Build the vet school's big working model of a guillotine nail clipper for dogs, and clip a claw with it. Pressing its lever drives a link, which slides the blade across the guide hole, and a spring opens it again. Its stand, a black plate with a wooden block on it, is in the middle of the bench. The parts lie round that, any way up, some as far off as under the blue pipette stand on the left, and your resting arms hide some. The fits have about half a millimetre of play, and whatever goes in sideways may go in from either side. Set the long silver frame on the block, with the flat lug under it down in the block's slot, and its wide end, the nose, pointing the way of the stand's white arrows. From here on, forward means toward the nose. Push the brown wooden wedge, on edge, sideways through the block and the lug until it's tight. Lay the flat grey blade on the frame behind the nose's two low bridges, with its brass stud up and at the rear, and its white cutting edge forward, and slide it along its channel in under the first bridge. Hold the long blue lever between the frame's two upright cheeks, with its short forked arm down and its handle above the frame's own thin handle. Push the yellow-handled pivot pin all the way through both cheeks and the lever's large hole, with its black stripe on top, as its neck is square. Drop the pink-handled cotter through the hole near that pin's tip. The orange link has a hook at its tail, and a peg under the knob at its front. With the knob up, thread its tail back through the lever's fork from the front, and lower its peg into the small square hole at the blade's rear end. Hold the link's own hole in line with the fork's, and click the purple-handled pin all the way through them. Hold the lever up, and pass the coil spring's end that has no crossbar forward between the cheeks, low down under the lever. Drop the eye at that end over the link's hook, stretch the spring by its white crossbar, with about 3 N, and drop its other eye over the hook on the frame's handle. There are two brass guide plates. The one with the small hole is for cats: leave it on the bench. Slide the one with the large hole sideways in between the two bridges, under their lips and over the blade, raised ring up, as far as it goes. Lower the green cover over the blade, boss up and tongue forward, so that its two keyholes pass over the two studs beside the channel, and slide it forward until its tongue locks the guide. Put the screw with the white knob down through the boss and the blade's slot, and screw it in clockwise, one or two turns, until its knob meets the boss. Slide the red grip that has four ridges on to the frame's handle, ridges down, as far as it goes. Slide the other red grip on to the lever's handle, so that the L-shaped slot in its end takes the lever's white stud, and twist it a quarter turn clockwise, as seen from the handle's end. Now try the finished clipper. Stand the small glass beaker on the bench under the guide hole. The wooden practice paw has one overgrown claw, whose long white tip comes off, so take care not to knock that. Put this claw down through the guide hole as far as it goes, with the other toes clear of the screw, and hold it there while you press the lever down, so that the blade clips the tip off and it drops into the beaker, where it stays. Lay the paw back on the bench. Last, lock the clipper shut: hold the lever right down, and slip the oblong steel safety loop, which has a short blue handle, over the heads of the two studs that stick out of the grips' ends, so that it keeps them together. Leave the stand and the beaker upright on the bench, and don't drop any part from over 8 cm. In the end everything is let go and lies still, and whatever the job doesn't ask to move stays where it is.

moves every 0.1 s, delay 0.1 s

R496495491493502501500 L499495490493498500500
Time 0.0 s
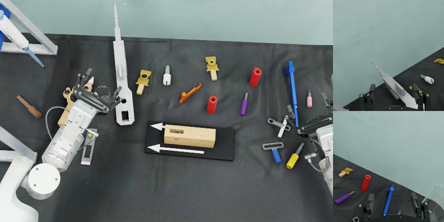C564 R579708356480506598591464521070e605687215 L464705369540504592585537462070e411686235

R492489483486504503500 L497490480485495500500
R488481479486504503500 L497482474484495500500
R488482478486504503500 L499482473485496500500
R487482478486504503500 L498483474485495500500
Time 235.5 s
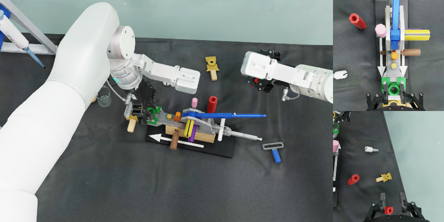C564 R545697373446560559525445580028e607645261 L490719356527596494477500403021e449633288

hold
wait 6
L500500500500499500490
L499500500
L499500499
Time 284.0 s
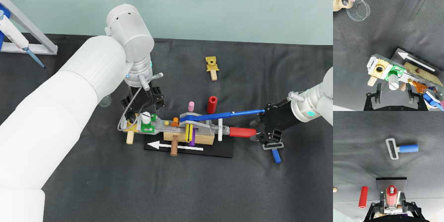C564 R550720343452588504491500400029e597630269 L488710350505599490592499539047e454622288

R509489509500506501500 L498479491
R510491520501511503500 L498474481
R510493522501511503500 L497473480
R510493524500514502500 L501481484498497493500e482476491
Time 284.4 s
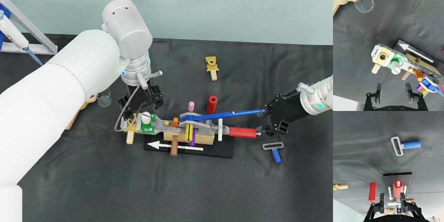C564 R554716348451586509482500402029e598628269 L487701345506599490592499539047e449613286

R508492527500517502500 L505488486496493487500e478487493
R504491528500517501500 L502494492495490487500
R501491527499517500500 L507497494495489486500
R491491525499517501500 L508499496494489486500
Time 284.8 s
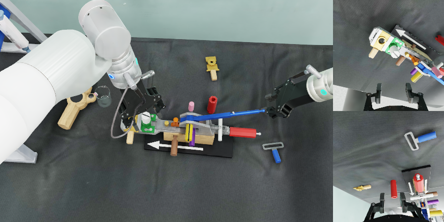C564 R557713358453586520459499409029e596630270 L490697340524596486586486549047e440609284

R485491524499517501500 L507499496494490485500
R476494517498516500500 L506499498494489486500
R471495513498516500500 L506498498493488486500
R468498504497516501500 L506498499494488486500e477518496
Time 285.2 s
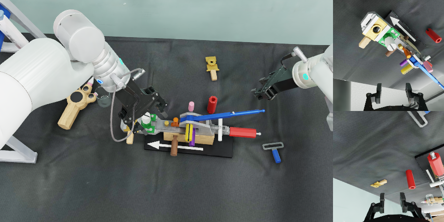C564 R551710367460587530436497423029e591630272 L494696338546587483573474563047e433612283

R469500500497516500500 L505498500494488487500e477518495
R473503495497515499500 L505496500493488486500
R475503493498515500500 L505496501493488487500
R479504492498516500500 L503496502493488488500
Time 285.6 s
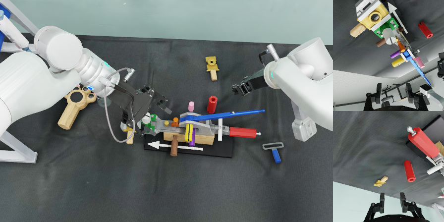C564 R541710368470588536419496442029e588631273 L496694338565575485555468577047e424618281

R483505492498516499500 L503496502493488487500
R484506492498515499500 L501496503493487487500
R483506491498515499500 L500497503492487488500
R483506492497516499500e486506504 L500496504492488489500
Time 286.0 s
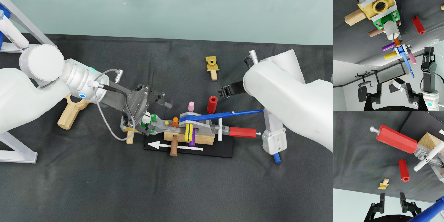C564 R536712366482590540407498464029e587636273 L498692339580560491534469589047e418622279

R482505493497516499500e483504505 L499496504492488489500
R486503495498516498500 L498496505492487489500
R487503496498514500500 L498498505492488490500
R490503497499509500500 L498499503495493494500
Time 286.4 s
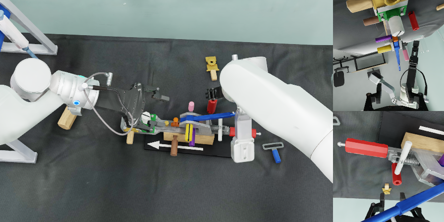C564 R531713363494592540401499488029e581639275 L498690342589545500512476596047e413626276

R494505500499506500500 L498499503495494495500
R496506501499505500500 L498497505494492493500
R497507501499505500500 L497498504494491493500
R496506501499504500500 L496498504493490492500
